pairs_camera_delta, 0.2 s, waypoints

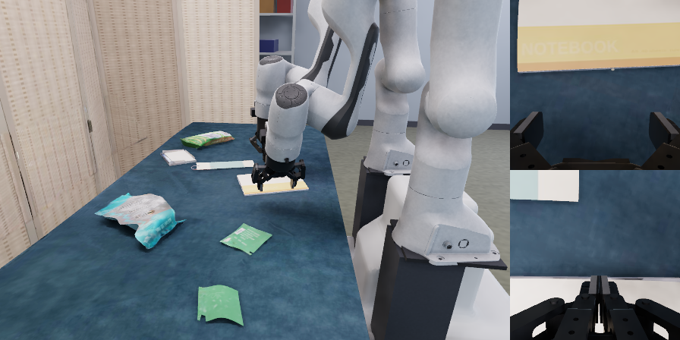R 41 -42 1185, -2 87 49, 98 -8 19, 1. L 62 47 990, -5 63 77, 99 -8 13, 85. Camera 469, 0 -93 -38

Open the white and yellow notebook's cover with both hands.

R: position x=-2 y=+2 z=+2 rotation rx=+0.7 ry=-0.1 rz=+0.3 grip=-1 | L: position x=+11 y=-20 z=+6 rotation rx=+1.6 ry=-2.7 rz=+1.0 grip=+1
